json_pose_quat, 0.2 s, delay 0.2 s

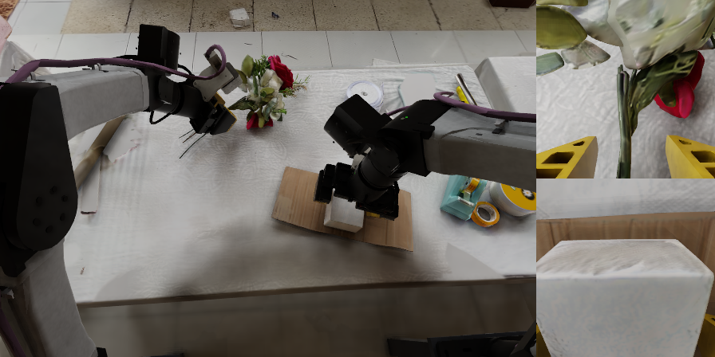R 271 -100 23, 2 7 -100, -28 -96 -7, 85. L 490 130 38, 34 -62 -71, -87 -49 0, 44. Camera 71 76 556, 44 -5 -90, -6 -100 3
{"right": {"position": [0.271, -0.100, 0.023], "rotation": [0.036, -0.989, 0.144, -0.003], "gripper": 0.085}, "left": {"position": [0.490, 0.130, 0.038], "rotation": [0.194, 0.798, -0.468, 0.327], "gripper": 0.044}}

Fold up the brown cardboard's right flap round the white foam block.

{"right": {"position": [0.272, -0.099, 0.029], "rotation": [0.036, -0.989, 0.143, -0.006], "gripper": 0.086}, "left": {"position": [0.489, 0.131, 0.043], "rotation": [0.195, 0.795, -0.472, 0.327], "gripper": 0.045}}
